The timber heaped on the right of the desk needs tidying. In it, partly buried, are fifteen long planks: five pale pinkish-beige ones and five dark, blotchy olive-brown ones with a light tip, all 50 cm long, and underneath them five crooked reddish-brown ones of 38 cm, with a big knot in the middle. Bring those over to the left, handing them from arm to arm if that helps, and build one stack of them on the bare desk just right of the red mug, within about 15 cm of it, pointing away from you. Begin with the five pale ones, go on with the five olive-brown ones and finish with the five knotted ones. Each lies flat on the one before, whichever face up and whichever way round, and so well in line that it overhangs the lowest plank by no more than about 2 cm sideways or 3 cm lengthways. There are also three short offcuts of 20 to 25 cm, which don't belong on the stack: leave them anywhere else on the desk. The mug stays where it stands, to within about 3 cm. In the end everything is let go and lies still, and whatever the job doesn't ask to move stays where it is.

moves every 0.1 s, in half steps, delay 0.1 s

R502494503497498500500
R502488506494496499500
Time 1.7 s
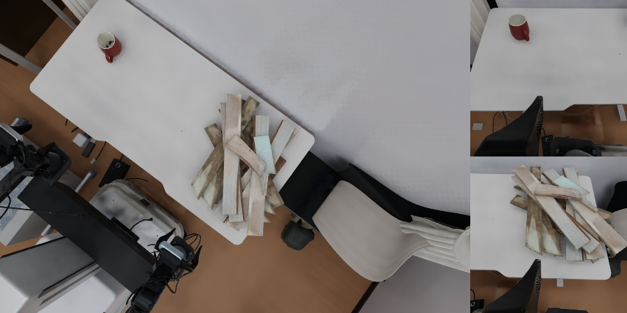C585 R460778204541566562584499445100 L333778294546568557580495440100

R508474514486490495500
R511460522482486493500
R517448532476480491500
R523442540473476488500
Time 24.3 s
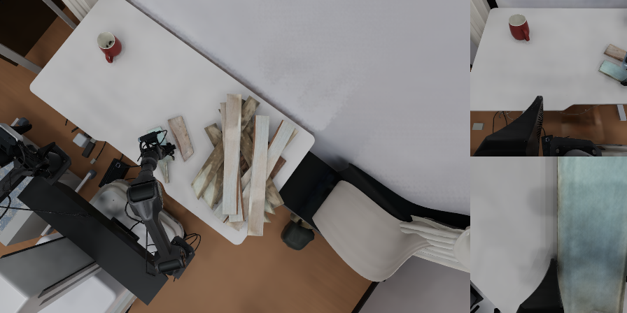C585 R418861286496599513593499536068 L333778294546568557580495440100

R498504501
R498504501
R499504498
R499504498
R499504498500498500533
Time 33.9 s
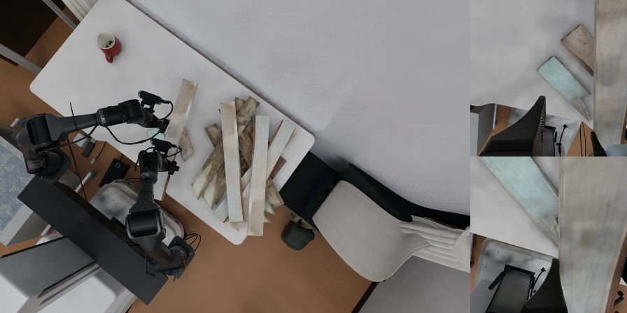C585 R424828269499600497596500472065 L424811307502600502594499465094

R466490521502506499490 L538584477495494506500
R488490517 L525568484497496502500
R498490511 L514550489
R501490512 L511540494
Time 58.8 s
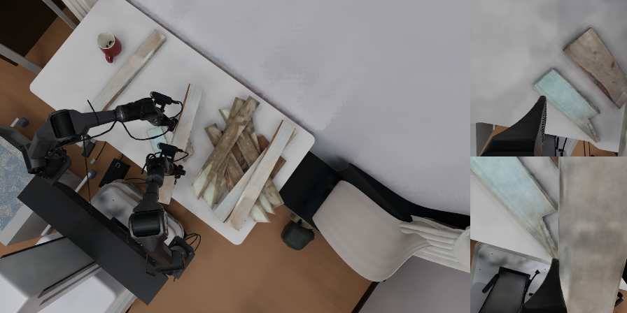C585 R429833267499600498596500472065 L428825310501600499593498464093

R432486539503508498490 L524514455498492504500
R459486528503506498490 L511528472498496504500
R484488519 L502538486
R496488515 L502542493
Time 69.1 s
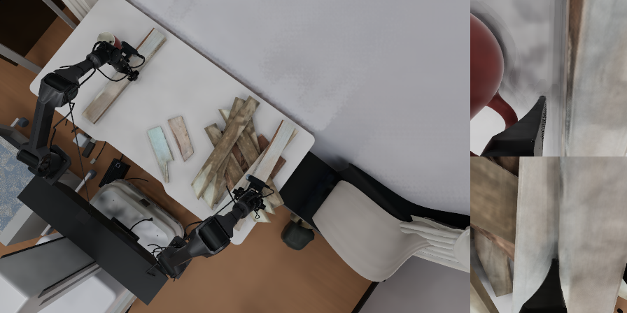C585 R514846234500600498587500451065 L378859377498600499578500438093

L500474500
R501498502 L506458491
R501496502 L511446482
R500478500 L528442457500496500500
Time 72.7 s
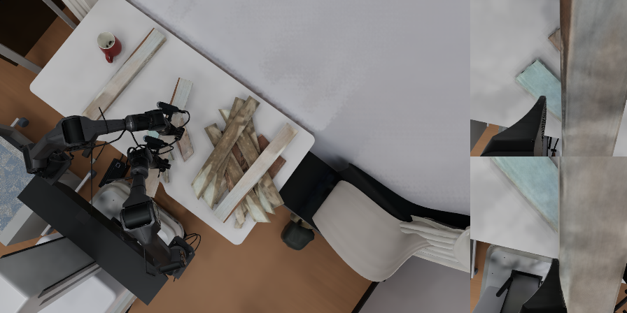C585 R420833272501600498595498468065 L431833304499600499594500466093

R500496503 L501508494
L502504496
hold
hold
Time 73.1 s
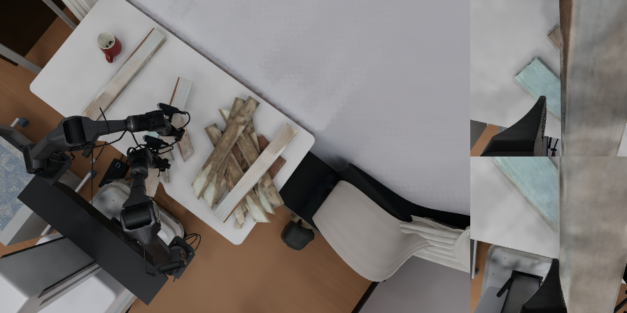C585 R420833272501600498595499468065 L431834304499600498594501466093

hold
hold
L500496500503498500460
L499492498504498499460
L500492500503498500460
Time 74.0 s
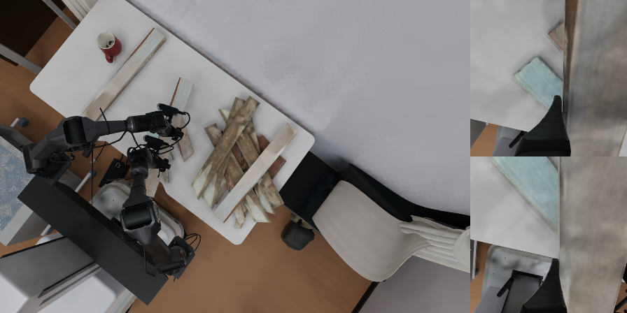C585 R420833272501600498595498468065 L431834303498600498595501467065

L501492502
L501494502
L500494500
L500494500
L500494500
L502496499
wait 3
R499502498500500500535
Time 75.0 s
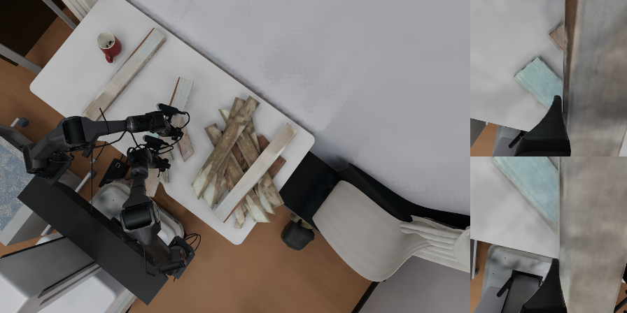C585 R420833272501600498595499468065 L430834303498600499595501468065

R500502497498500501535
R500502497498500501530
R500502497498500501510 L499498506
R500502497 L499500508
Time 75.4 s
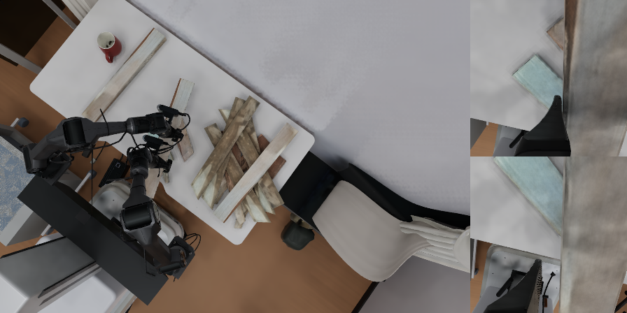C585 R420832272501600498595499469099 L431834302499600499594501467065

R500502497 L499500508
R500502497 L499500508
R502490496 L498500507
R504478495 L498500504
R524466489500504500500 L489504518
R547460480499506498500 L478506531500504500490
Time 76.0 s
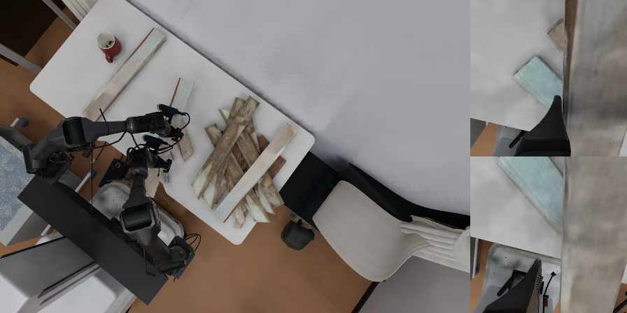C585 R420830273500600500595500469099 L430834303499600499595501467065

R584476462496512498500 L456514561501508502490
R612496446496514498500 L439518586503512500490
R632514439496516498500 L425522606502516499490
R638522441497516500500 L417524620502518499490
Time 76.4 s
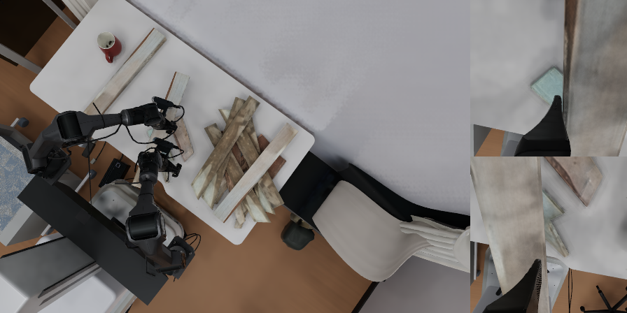C585 R436826266500600498592499462099 L421836315498600498593501464065

R641524444500516500500 L415524624503520500490
R641522444500516500500 L414524622503520500490
R640522443502516499500 L415524619503522500490
R638522444502516499500 L415524619501522502490
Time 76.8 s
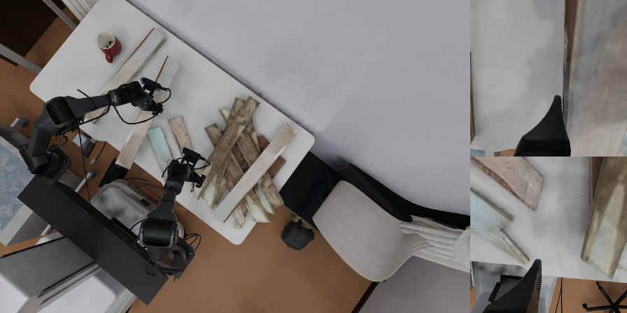C585 R459830257500600498588499453099 L407839335499600499589501455065

R638522444502516499500 L415524619501522502490
R638524444500516500500 L413530621501520502490
R637526439498516501500 L413532621500520503490
R636528438497516500500 L413534621500520503490
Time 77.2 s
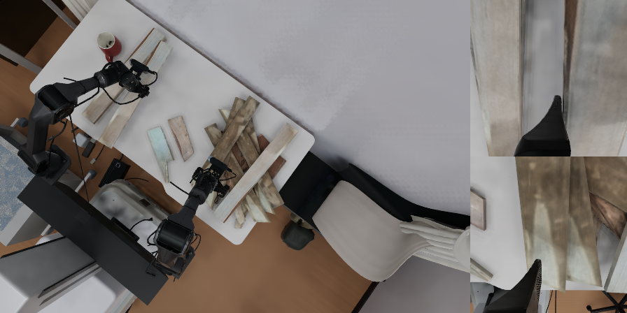C585 R482832248500600499583499444099 L393842356499600499585500447065

R626524451500514500500 L417530610500520503490
R616522458502512499500 L423528598498518504490
R582518469500508500500 L440524567495516504490
R555514476500506500500 L456522545495512504490
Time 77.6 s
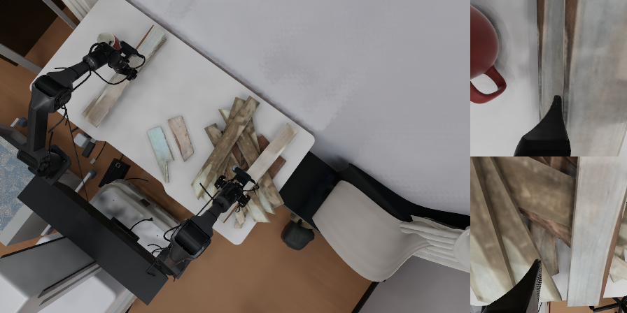C585 R501835241500600499578499437099 L380845375500600501580501440065

R526510488 L478516517497508502490
R510508493 L493514500496504501490
R502508496 L501512494
R500506497 L502510493
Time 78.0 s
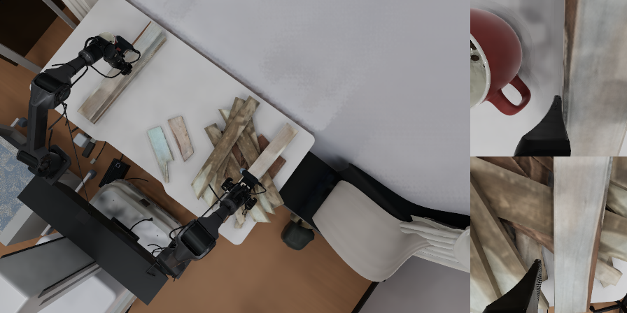C585 R504836240500600500578499437099 L378846378499600501578501438065

R499506496 L502510493
R499506496 L501510492
R499506496 L501510492
R499504498 L501506494
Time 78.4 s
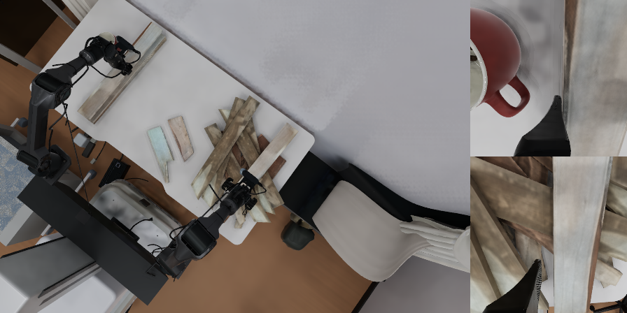C585 R504836239500600499577500437099 L378847377499600500578501437065

hold
hold
hold
R500518500500500500491 L501514502
R501534502500500500491 L501530502
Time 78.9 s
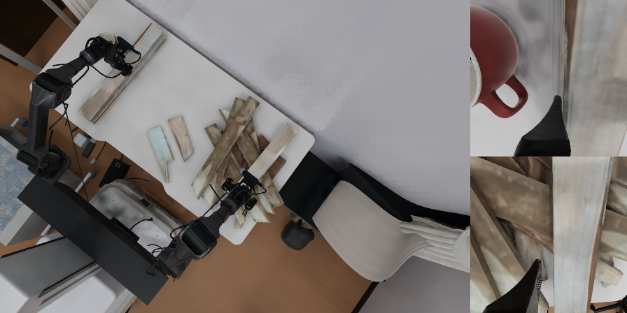C585 R504837239499600499577500436096 L378848377499600499578500437065

R500532503502500499495 L500528500501498502490
R501532504 L501524502
R500528503 L502518506
R497530500 L502516506
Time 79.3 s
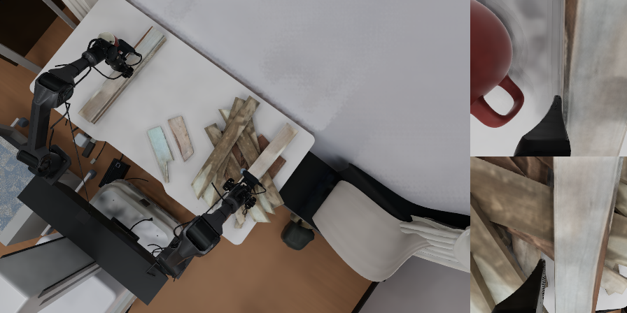C585 R505842240500600500577500436091 L377852376498600497578500438065

R496528498 L502514506
R495526496 L503512508
R493522498 L502512506
R493522498 L501510504
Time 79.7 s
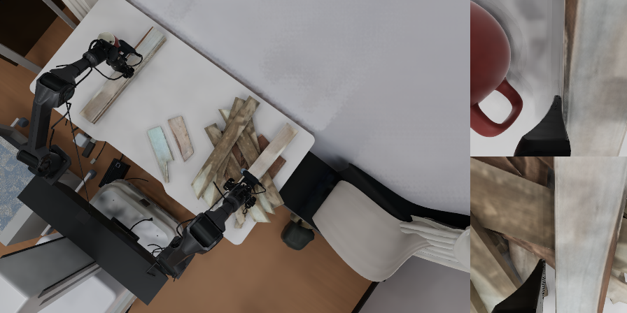C585 R505846240500600500577500436091 L377854376498600498578500438065

R493522498 L500510503
R493518498 L500508503
R493512498 L500508503
R493506498 L500510503
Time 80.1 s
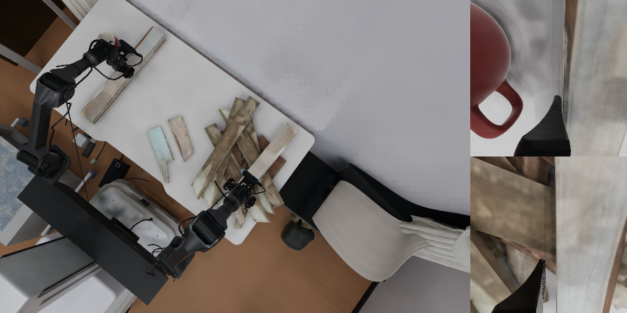C585 R505849240500600500577500436091 L377854376498600498578500438065

R493504498 L500510503
R493504498 L501508502
R493504498 L501508502
R493502498 L501508502
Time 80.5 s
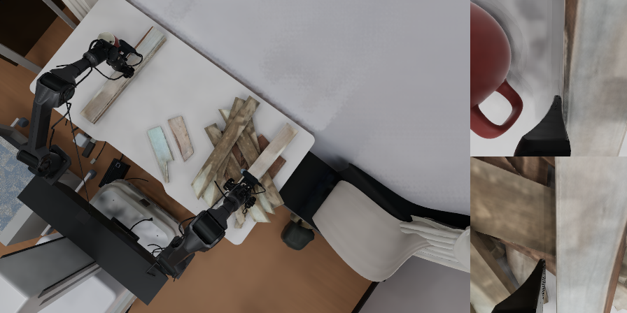C585 R505849240500600500577500436091 L377854376498600498578500438065

R496502498 L501508502
L501508502
L501508502
L501508502
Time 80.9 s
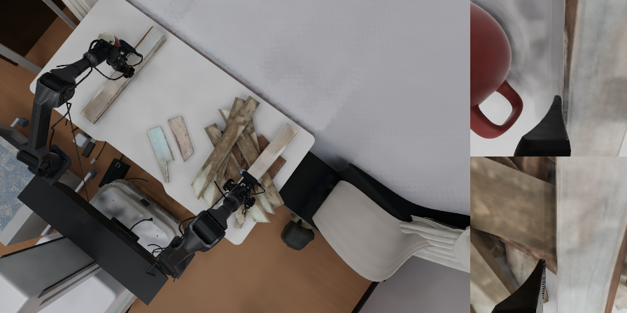C585 R504849239500600500577500436091 L377854377498600498578500438065

R500500500500498500460 L500508500502500499530
R500500500500498500460 L500508500502500499530
R500500500500498500460 L500508500502500499525
R500500500500500500460 L497502492498500501506
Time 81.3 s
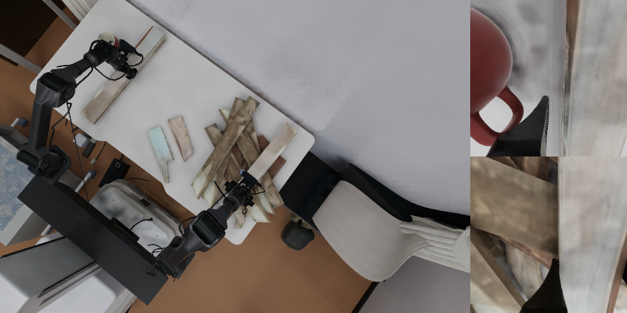C585 R504849239500600500577500437065 L378855378499600501579501438093

R500500500500500500460 L495494494
R500500500500500500460 L496494495
L499492498
L500484500
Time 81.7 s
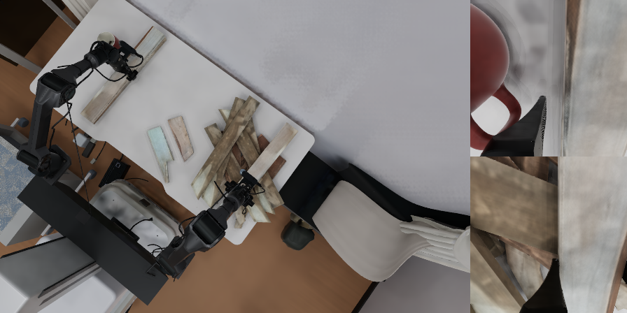C585 R504849239500600500577500437065 L377856377499600500579501438093

L501478502
R500498500 L505460494
L511444484498498501500
R500482500 L526436461497496500500
